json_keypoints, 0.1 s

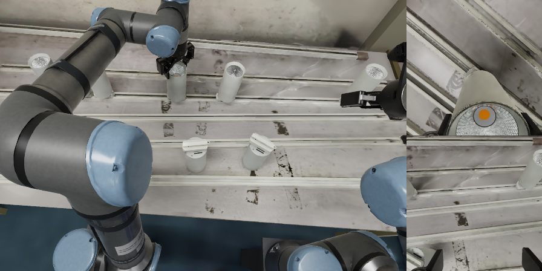R 370 -374 413, 47 -3 -88, -2 -100 2, 88. L 618 122 187, 0 8 -100, 67 -74 -6, 76. Camera 35 -9 892, 42 2 -91, 7 -100 2
{"right": {"points": [314.0, -371.1, 518.7, 371.5, -320.7, 411.8, 369.0, -428.2, 413.8]}, "left": {"points": [618.2, 112.2, 306.7, 650.3, 86.0, 184.2, 585.7, 157.4, 190.0]}}

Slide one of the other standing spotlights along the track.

{"left": {"points": [618.5, 100.4, 304.7, 637.0, 89.0, 183.4, 599.4, 130.5, 186.8]}}
